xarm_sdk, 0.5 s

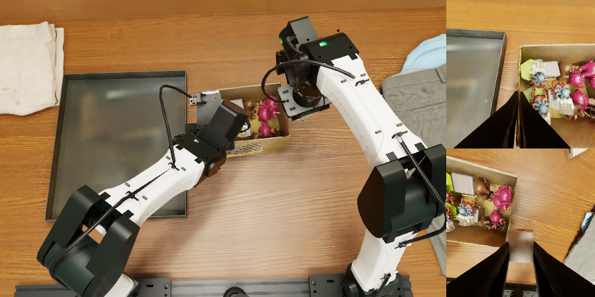R 379 -145 144, 10 -6 -99, 29 -95 9, 34. L 370 60 90, 65 5 -76, 6 -100 -1, 5. Camera 17 29 898, 34 0 -94, -2 -100 -1
right.set_servo_cartesian([379.2, -145.1, 144.2, 175.0, -4.6, 17.2])
right.set_gripper_position(306)
left.set_servo_cartesian([369.6, 60.3, 90.2, -179.2, -40.8, 3.0])
left.set_gripper_position(43)

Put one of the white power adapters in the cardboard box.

right.set_servo_cartesian([380.9, -75.3, 136.0, 171.9, -5.1, 4.8])
right.set_gripper_position(0)
left.set_servo_cartesian([369.3, 60.1, 90.0, -179.3, -40.7, 3.1])
left.set_gripper_position(0)
